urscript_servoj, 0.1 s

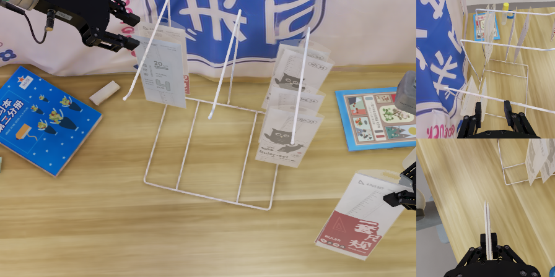R joints 123 74 -124 -109 57 44 65, 331 -200 278, -9 53 -84, 92 -27 -27, 7. L joints -102 38 115 -50 -69 1 -76, 550 176 319, 6 -75 -66, -100 -8 0, 35. Camera 139 42 884, 40 2 -92, 4 -100 0
servoj([2.1408, 1.2923, -2.1727, -1.9084, 0.9910, 0.7744, 1.1415]) # right
rq_move(228) # right
servoj([-1.7758, 0.6638, 2.0141, -0.8754, -1.2039, 0.0220, -1.3245]) # left
rq_move(129) # left

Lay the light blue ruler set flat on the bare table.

rq_move(255) # right
servoj([-1.7390, 0.6682, 2.0127, -0.8377, -1.2160, -0.0083, -1.3234]) # left
rq_move(124) # left
